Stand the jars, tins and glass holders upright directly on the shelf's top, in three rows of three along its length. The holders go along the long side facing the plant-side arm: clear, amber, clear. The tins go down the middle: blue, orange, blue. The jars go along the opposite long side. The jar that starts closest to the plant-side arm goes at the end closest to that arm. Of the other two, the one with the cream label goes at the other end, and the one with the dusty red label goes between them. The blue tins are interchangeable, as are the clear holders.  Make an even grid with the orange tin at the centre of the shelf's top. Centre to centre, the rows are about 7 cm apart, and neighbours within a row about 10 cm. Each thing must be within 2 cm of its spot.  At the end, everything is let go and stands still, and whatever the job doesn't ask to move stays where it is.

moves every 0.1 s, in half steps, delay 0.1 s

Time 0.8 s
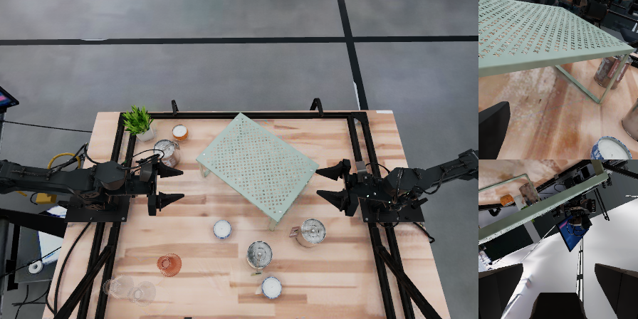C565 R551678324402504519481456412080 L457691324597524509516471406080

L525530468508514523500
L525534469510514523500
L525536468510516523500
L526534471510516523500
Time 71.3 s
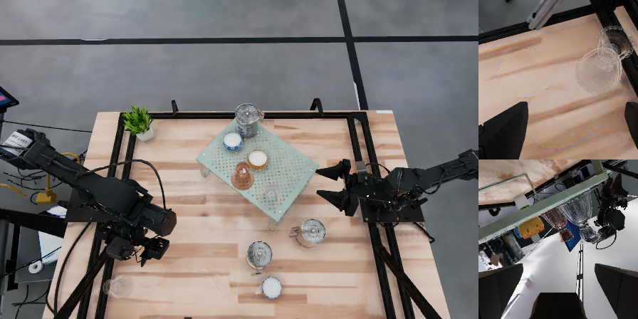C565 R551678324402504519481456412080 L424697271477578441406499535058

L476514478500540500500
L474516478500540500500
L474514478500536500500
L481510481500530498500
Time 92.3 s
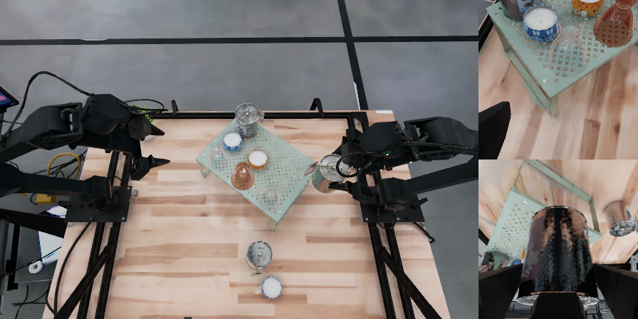C565 R552664325439579505492500400075 L449657338567572519527500404079

R393536599
R406540617500496502490
R426544617501496504490
R450538601501498506490
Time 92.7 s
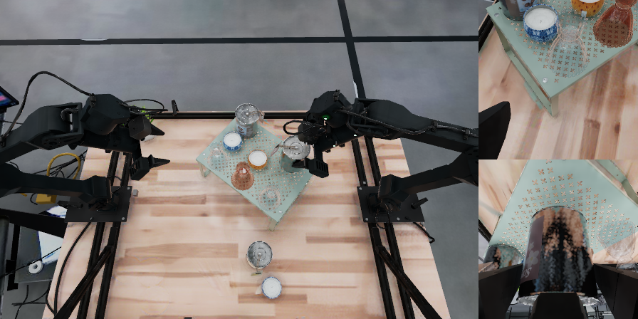C565 R531673348439579503495499400075 L449657338567572519527500404079

R472524565
R490510526
R499502504
hold
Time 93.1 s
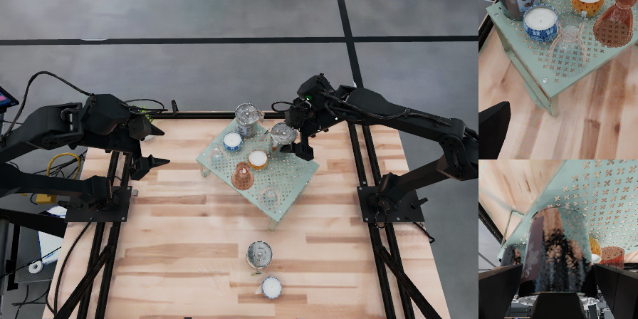C565 R528677356437578503495499400075 L449657338567572519527500404079

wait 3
R491496506
R482494513
R479492518
R478494516
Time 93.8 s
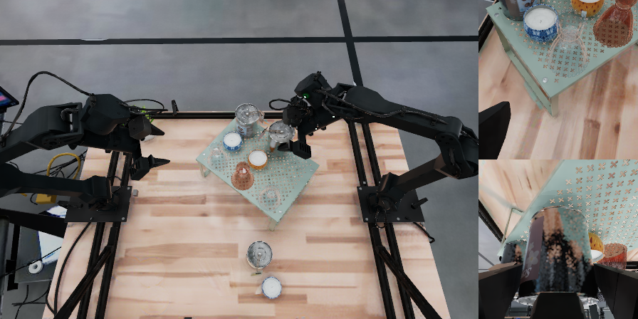C565 R525676358437578502495499400075 L449657338567572519527500404079

R482502515500502500490
R484510511
R491522506
R497528505
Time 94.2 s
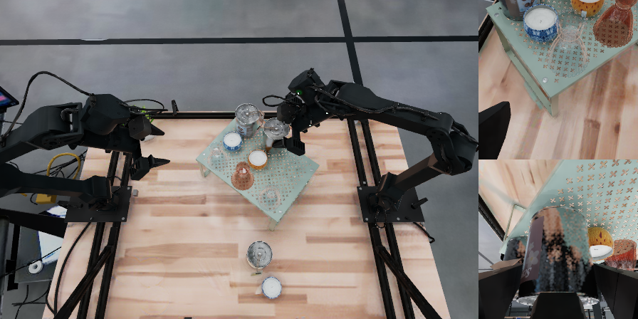C565 R522677360437578503495499400075 L449657338567572519527500404079

R498526502
R498520500
R500512500500500500514
R500506502500500500506
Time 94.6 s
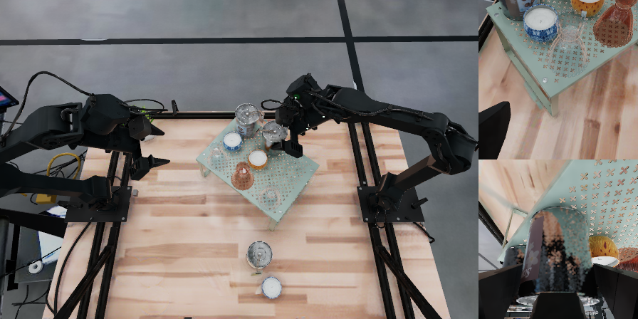C565 R522681360437578503494499400075 L449657338567572519527500404079

R500502500500500500505
hold
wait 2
R508496499
R516490499
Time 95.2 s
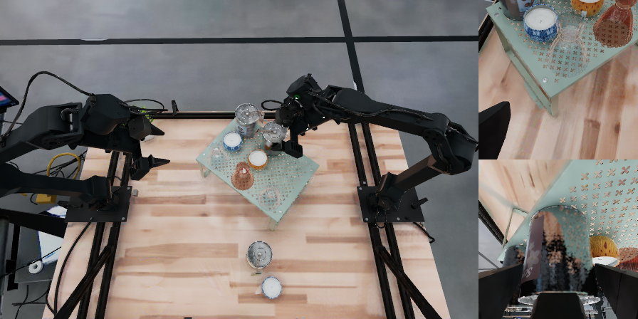C565 R522681360437577503494499400079 L449657338567572519527500404079

R518482499
R518480499
R516476497
R516476497
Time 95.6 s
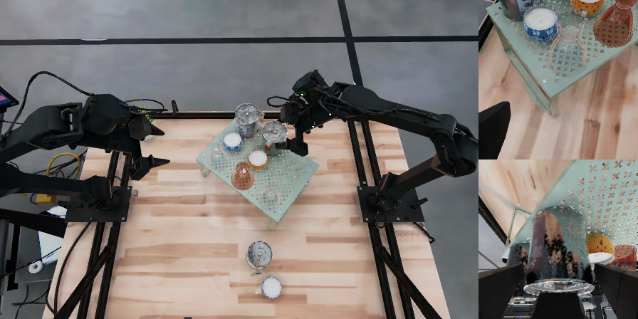C565 R526677360437577503494499400079 L449657338567572519527500404079

R514478500
R514478500
R512476498
R510474498
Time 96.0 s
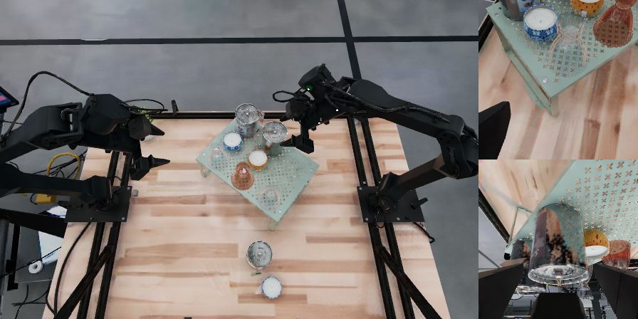C565 R528673360437577503494499400079 L449657338567572519527500404079

R508474499
R506474499
R502486500
R500494500
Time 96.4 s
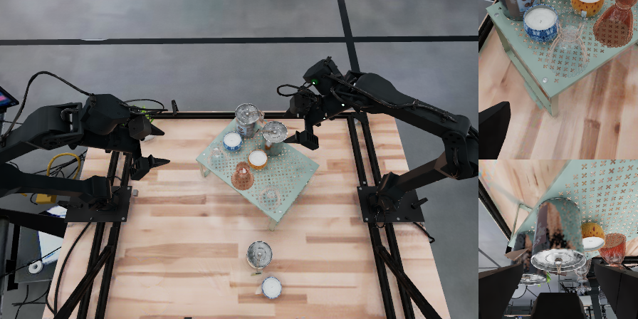C565 R529668360436577503494499400079 L449657338567572519527500404079

hold
hold
R498500490500500498500
R496500464499498496500
R493498432502496498500
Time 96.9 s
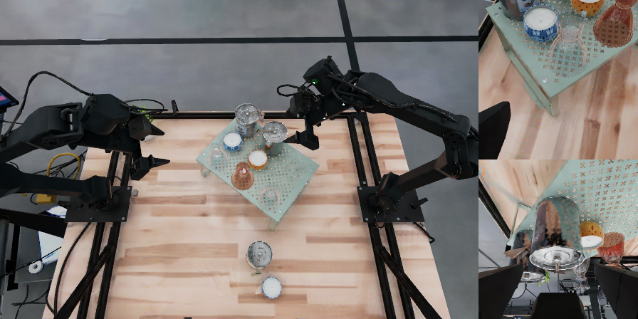C565 R529667358437578502495499400079 L449657338567572519527500404079

R496498403502494500500
R503500384502494500500
R512498374500494502500
R522496377501494504500
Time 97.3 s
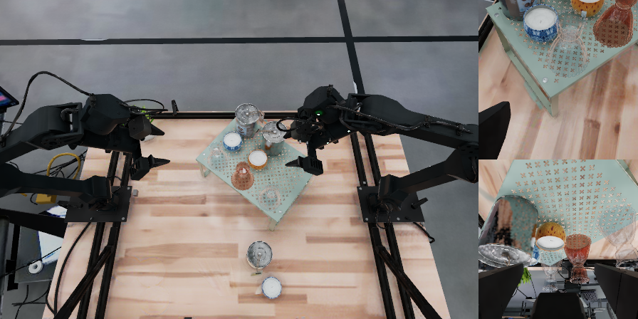C565 R529667335437578500500501400079 L449657338567572519527500404079

R532496385499492506500
R536498399497494509500
R533498420497496509500
R529498441497496507500
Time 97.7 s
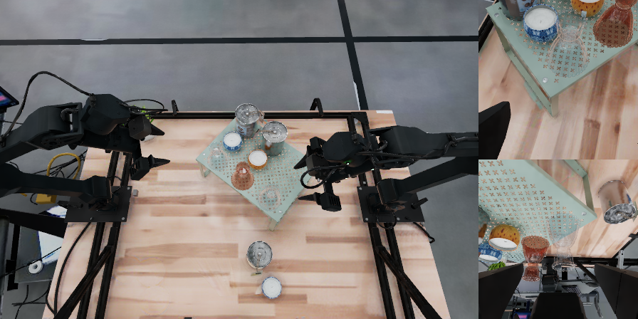C565 R535666316434575497505500400079 L449657338567572519527500404079

R519498467
R508500487
hold
hold
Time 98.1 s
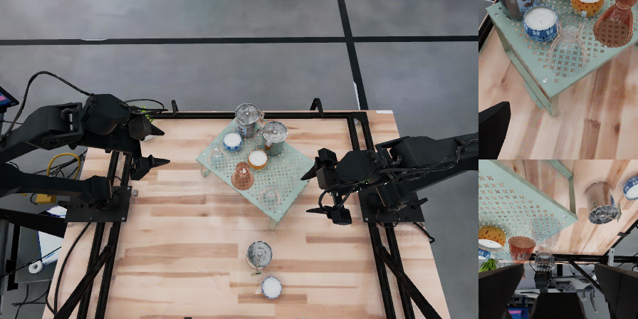C565 R538666310432574496506500400079 L449657338567572519527500404079

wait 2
R495506495
R476522478500502498500
R454546453499506496500
R439572425499510496500
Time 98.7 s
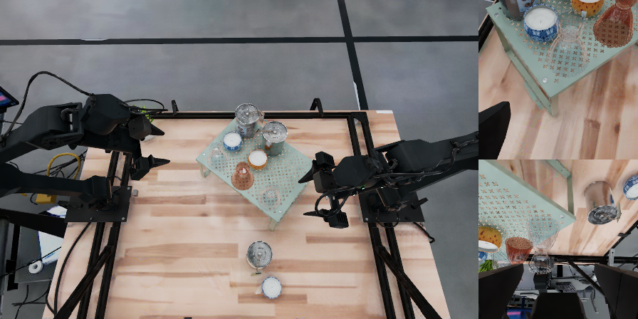C565 R535669307433574497505500400079 L449657338567572519527500404079

R437592401502512498500
R448608381502512500500
R466622368503512504500
R492628364501510508500
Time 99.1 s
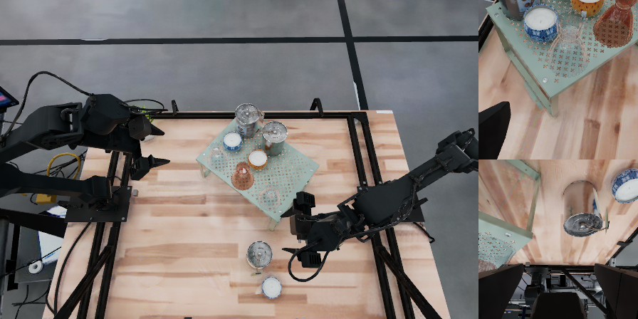C565 R525688286434575503498502400079 L449657338567572519527500404079

R515626370502508512500
R532616387500506512500
R540598410498504512500
R536574435498504512500
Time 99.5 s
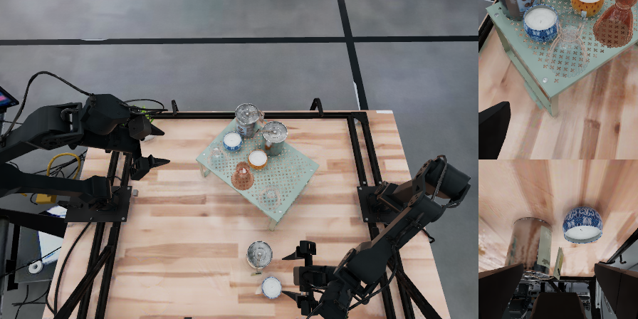C565 R528712262428569507493503400079 L449657338567572519527500404079

R524544464499502508500
R510518488
R504506497
hold
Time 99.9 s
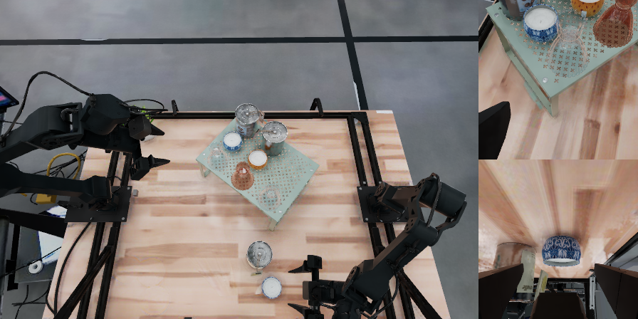C565 R532720256425565508491502400079 L449657338567572519527500404079

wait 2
R490504502
R484510501
R478512500
R479514497
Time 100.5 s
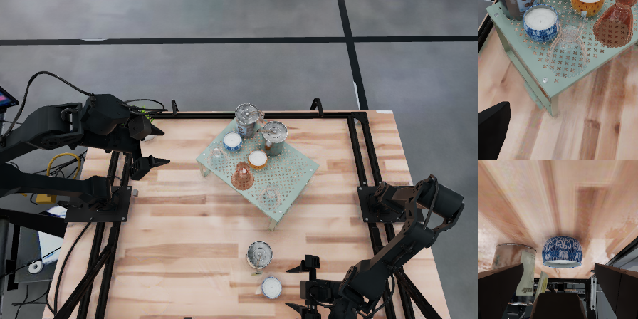C565 R530721256425565509491502400079 L449657338567572519527500404079

R480514499
R480514501498500500500
R480516501
R482514499
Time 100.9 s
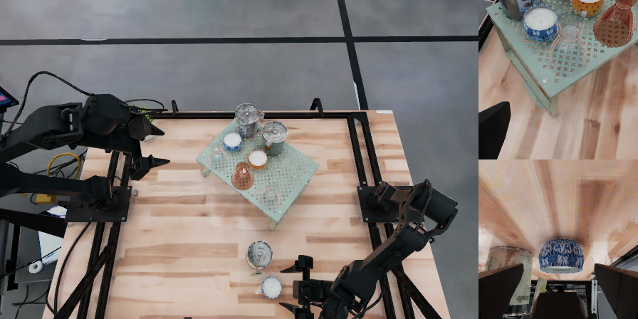C565 R526724256425565508491501400079 L449657338567572519527500404079

R480514499
R480514501
R480514501
R480516501
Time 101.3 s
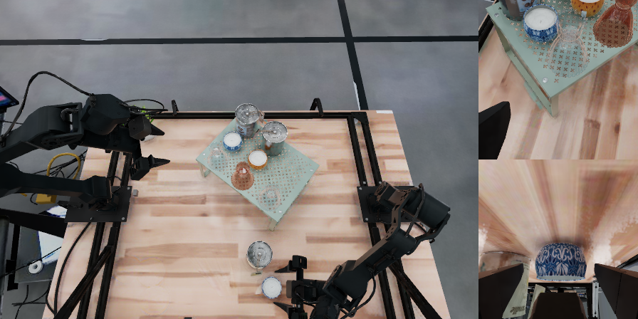C565 R523727257425565508491501400079 L449657338567572519527500404079

R482514501
R482512501
R492506499500500502460
R498502498500500502460
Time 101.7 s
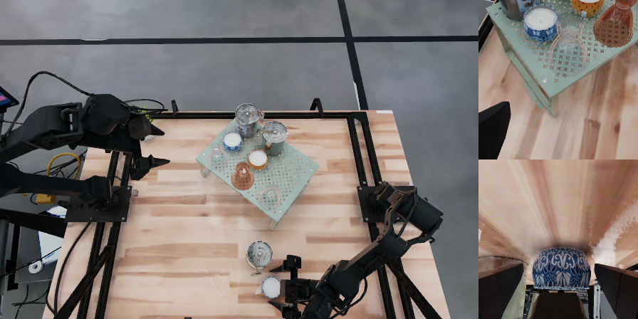C565 R519729257425565508490501400074 L449657338567572519527500404079

R500500498500500500460
R498500500500500500460
R500500500500500500460
R502500500500498500460
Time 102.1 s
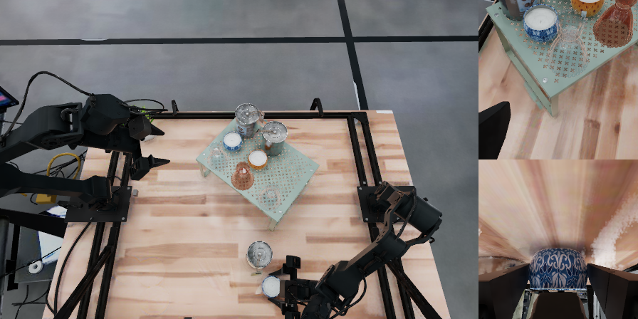C565 R519730257424565508490501400062 L449657338567572519527500404079

R504492499
R508484501
R514478498
R520480497
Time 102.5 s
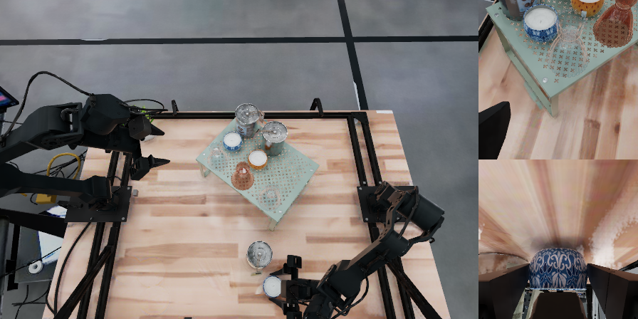C565 R520728257424565508492502400062 L449657338567572519527500404079

R516488499
R510492498
R508494499
R508496499
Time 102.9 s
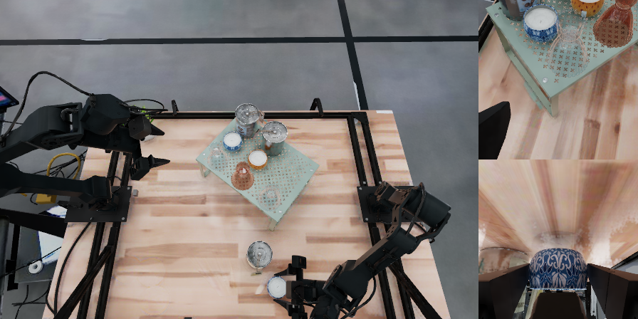C565 R523725256424565508492502400062 L449657338567572519527500404079

R508494501
R508496499
R508498501
R508496499
